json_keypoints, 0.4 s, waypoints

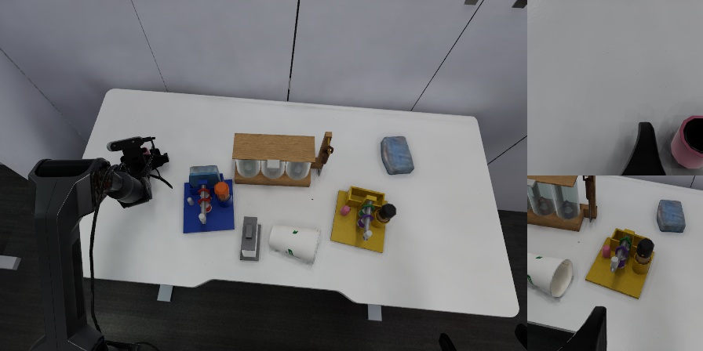R 98 -278 365, 81 13 -58, 19 -98 5, 100. L 510 410 32, 78 29 -56, 35 -94 0, 48. Camera 83 24 858, 42 4 -91, 9 -100 0
{"right": {"points": [1.5, -294.0, 434.4, 86.9, -219.8, 362.4, 109.9, -337.2, 368.2]}, "left": {"points": [417.1, 375.5, 99.7, 522.1, 378.0, 32.4, 498.4, 441.7, 32.2]}}

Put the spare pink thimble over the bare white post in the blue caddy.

{"left": {"points": [422.3, 376.9, 93.7, 525.9, 379.0, 24.4, 502.7, 442.2, 24.4]}}
